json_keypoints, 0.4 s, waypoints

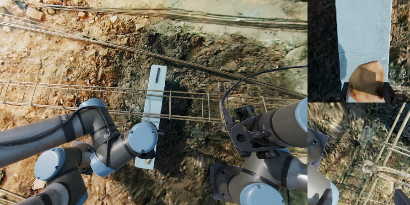R 215 -308 234, 5 -13 -99, 92 39 -1, 87. L 192 30 55, 13 9 -99, 1 100 10, 51. Camera 142 -47 689, 30 11 -95, 14 -99 -7
{"right": {"points": [208.6, -292.4, 352.4, 165.4, -329.4, 233.9, 263.9, -287.2, 233.2]}, "left": {"points": [177.0, 19.0, 173.4, 192.5, 65.7, 58.3, 191.6, -5.2, 51.4]}}

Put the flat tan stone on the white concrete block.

{"right": {"points": [208.6, -292.4, 352.3, 165.2, -329.4, 233.8, 264.0, -287.0, 233.2]}, "left": {"points": [187.2, 10.3, 127.5, 202.1, 37.8, 10.5, 201.5, 5.8, 7.3]}}
